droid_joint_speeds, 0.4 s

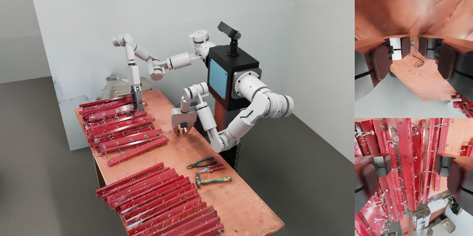R joints 164 -74 67 66 -117 119 -149, 514 -255 176, 3 43 -90, -2 90 43, 101. L joints -105 -115 160 -109 -19 114 -164, 264 -115 14, -9 -41 -91, 98 -21 0, 27. Camera 871 1474 1298, -28 -78 -56, -94 34 0

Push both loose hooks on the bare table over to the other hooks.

[0.00, 0.00, 0.00, 0.00, 0.00, 0.00, 0.00, 0.00, -0.05, -0.01, -0.04, 0.10, -0.03, -0.07, 0.03, 0.74]
